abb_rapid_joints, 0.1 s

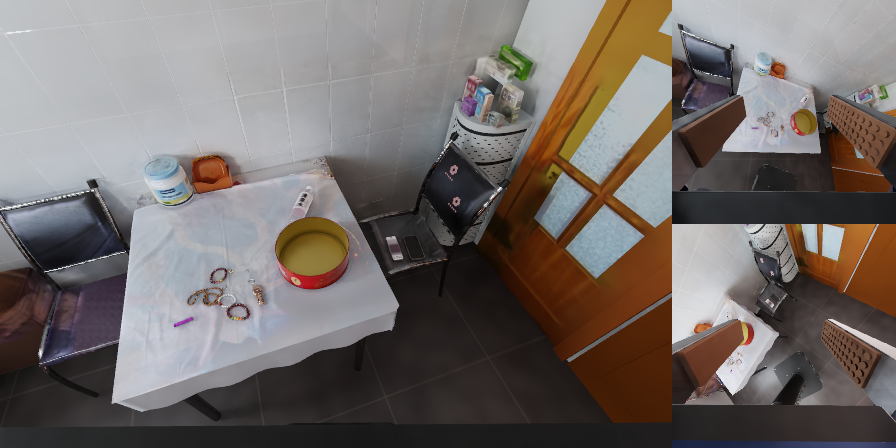R joints 98 -44 -148 -57 -145 -83, 246 -510 760, 55 0 -84, -54 -76 -36, 75. L joints -94 -71 -144 103 -128 148, 328 528 760, 78 -3 -62, 30 -86 41, 75. Torso joints 387. Base. Camera 26 1 1013, 66 1 -75, 0 -100 -1
T_ROB_R: MoveAbsJ [97.7,-43.9,-147.7,-56.9,-144.9,-82.7], vmax, fine, tool0;
T_ROB_R: g_MoveTo 75.2;
T_ROB_L: MoveAbsJ [-94.2,-70.6,-143.5,103.2,-128.2,148.4], vmax, fine, tool0;
T_ROB_L: g_MoveTo 75.4;
Set_torso [387.0];
Set_base [0.0,0.0,0.0];

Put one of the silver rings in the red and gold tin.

Set_base [9.7,-0.1,-1.0];
